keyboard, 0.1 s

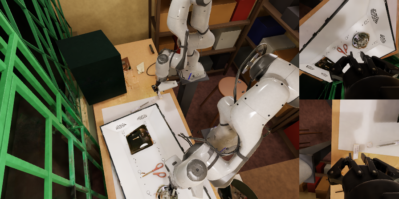R 80 1094 793, 0 100 2, -93 1 -38, 46. L 99 953 138, -17 99 3, -21 0 -98, 38. Camera 1147, 0 84 55, 100 0 0

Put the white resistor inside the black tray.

R> x1 L> x1
